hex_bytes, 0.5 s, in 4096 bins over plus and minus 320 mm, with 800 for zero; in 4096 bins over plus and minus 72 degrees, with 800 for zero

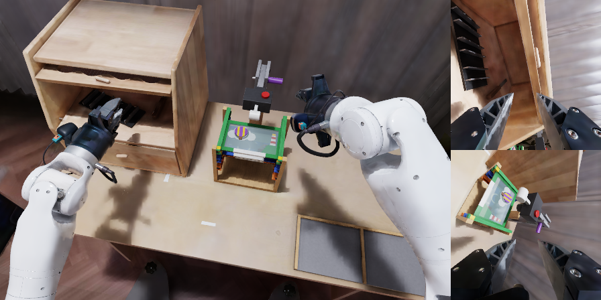R 177 500 459, -24 65 72, -20 -76 61, 40. L -269 554 501, 29 5 96, 21 -98 -2, 39. Camera 861, 0 83 56, 100 0 0

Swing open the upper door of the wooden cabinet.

8008008008008008008938448538DB7D18276ED8A1
